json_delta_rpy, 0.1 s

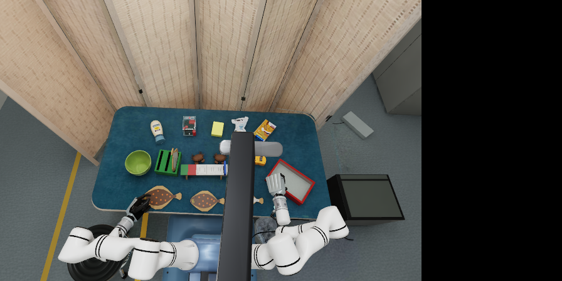R 347 -343 114, 19 -22 -96, 95 28 13, 29, tips -31 79 135, -35 123 134, -30 80 72, -46 84 67, -64 89 60. L 257 330 138, 64 -58 50, 67 11 -73, 23, tips 34 81 133, 39 120 131, 32 81 71, 49 85 65, 65 90 57. Camera 4 31 1297, 45 -1 -89, 2 -100 2

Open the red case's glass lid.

{"right": {"position": {"x": -5.0, "y": -10.5, "z": -4.7}, "rotation": {"roll": -2.4, "pitch": -0.2, "yaw": 0.7}, "grip": 0.38}, "left": {"grip": 0.29}}
